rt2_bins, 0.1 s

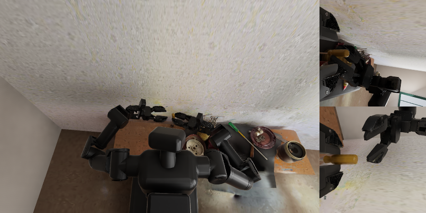R 388 -59 300, 41 89 -18, 91 -42 0, 19. L 388 5 348, 13 -95 -28, -98 -16 10, 44. Camera -175 32 1387, 51 1 -86, 2 -100 0

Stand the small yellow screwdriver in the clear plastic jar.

0 128 128 128 128 128 128 255 128 123 126 128 128 128 124
